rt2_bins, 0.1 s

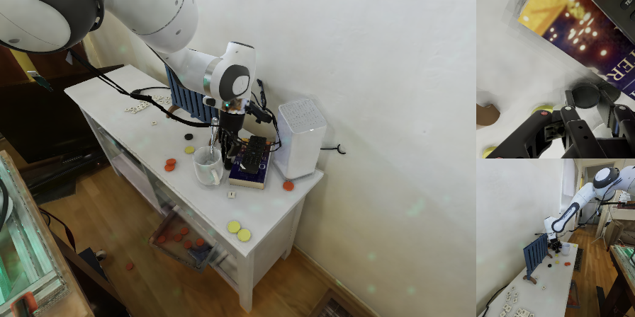R 569 -134 19, -28 -2 -96, -35 -93 12, 31. Camera 187 -588 593, 50 51 -70, 70 -71 -3

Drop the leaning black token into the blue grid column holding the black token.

0 132 131 128 129 124 112 255
